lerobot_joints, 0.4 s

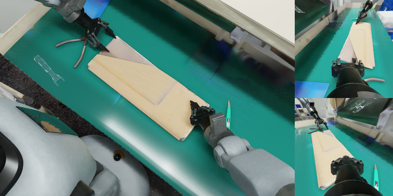R joints -153 -41 55 98 76 21 -2, 445 -162 15, 42 64 -64, 83 -55 0, 0. L joints 149 38 -53 -84 -69 -17 28, 454 237 11, 18 -62 -76, -96 -27 0, 66. Camera 116 -206 961, 24 19 -95, 61 -79 0
{"right_j1.pos": -153.5, "right_j2.pos": -41.4, "right_j3.pos": 55.2, "right_j4.pos": 97.8, "right_j5.pos": 76.2, "right_j6.pos": 21.1, "right_j7.pos": -1.5, "right_grip.pos": 0, "left_j1.pos": 149.1, "left_j2.pos": 37.5, "left_j3.pos": -53.2, "left_j4.pos": -83.9, "left_j5.pos": -68.7, "left_j6.pos": -17.2, "left_j7.pos": 27.5, "left_grip.pos": 64}

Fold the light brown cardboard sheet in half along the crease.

{"right_j1.pos": -154.1, "right_j2.pos": -41.8, "right_j3.pos": 55.2, "right_j4.pos": 97.1, "right_j5.pos": 76.3, "right_j6.pos": 21.3, "right_j7.pos": -1.3, "right_grip.pos": 0, "left_j1.pos": 149.6, "left_j2.pos": 37.9, "left_j3.pos": -53.2, "left_j4.pos": -84.0, "left_j5.pos": -68.8, "left_j6.pos": -16.8, "left_j7.pos": 26.7, "left_grip.pos": 61}
